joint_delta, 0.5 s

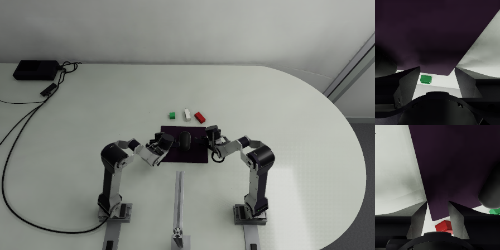R joints 28 110 41 19 4 35, 360 -110 17, 58 24 -78, 3 95 31, 31. L joints -39 116 39 31 -27 -33, 366 101 15, 77 -4 -64, -4 99 -12, 60. Camera -163 -13 1029, 52 0 -85, 2 -100 1

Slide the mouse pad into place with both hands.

R484485484503487477499 L473511523474513480499
